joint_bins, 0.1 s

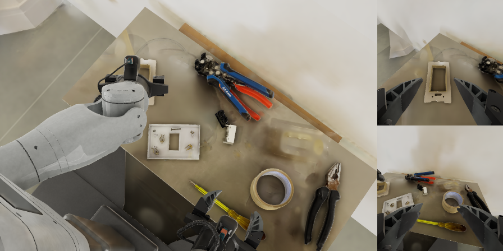R joints -138 -75 86 -109 8 3 -2, 256 -199 150, 80 12 -58, 16 -99 1, 79. L joints 98 -99 -76 -76 -30 14 51, 363 159 60, 46 35 -82, 61 -79 0, 69. Camera 133 -180 1105, 20 16 -97, 63 -78 0

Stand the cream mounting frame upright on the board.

128 128 128 128 128 128 128 255 125 128 127 134 128 125 126 220
